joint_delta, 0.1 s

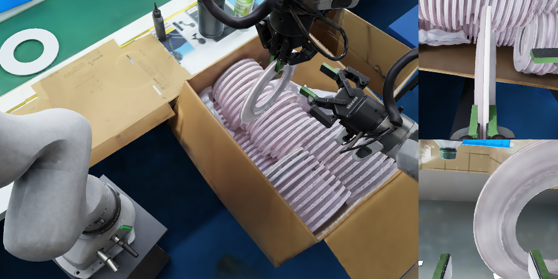R joints -6 22 22 -126 102 107 24, 521 77 256, 9 100 0, -99 9 -14, 71. L joints -51 -16 29 -126 8 112 -19, 453 145 327, 0 0 -100, -9 -100 0, 10. Camera 35 -7 863, 33 26 -91, 62 -78 0

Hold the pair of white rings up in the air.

R512509510509514516494501 L500502501502500499501491
